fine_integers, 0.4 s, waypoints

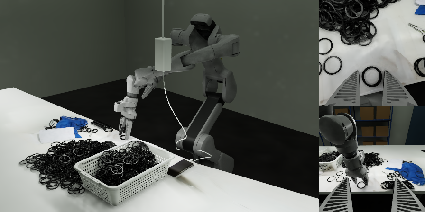R 335 -260 217, 92 0 -38, -1 -100 -2, 119. L 511 -191 20, 25 -6 -97, -22 -98 0, 68. Camera 1743 1194 879, -70 -62 -34, -66 75 0
33532,-25999,21655,-26055,292,-17407,11892,51093,-19108,2016,30674,-3388,4043,6786

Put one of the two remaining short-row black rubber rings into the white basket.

33532,-25999,21655,-26055,292,-17407,11892,51034,-19186,1822,30666,-3375,4020,6826
